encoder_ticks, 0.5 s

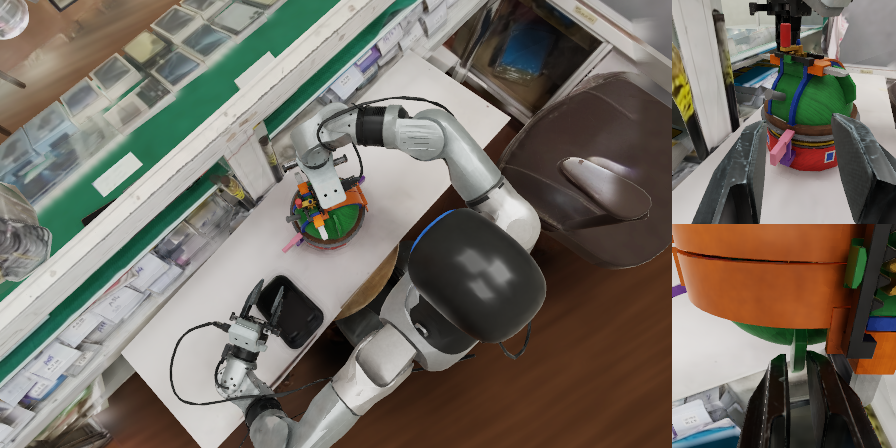R joints -116 -23 116 41 31 -35 70, 323 -11 146, 2 -1 -100, 31 95 -1, 9. L joints 3 86 -42 7 -94 -55 -72, 213 201 157, 45 -89 5, -89 -45 0, 33. Camera 82 155 919, 18 -16 -97, -67 -74 0
733,1790,3371,2519,2404,1654,2844,9,2085,3032,1572,2126,975,1422,1225,33

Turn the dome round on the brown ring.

668,1707,3406,2281,2511,1991,2784,9,2085,3032,1572,2126,975,1422,1225,32
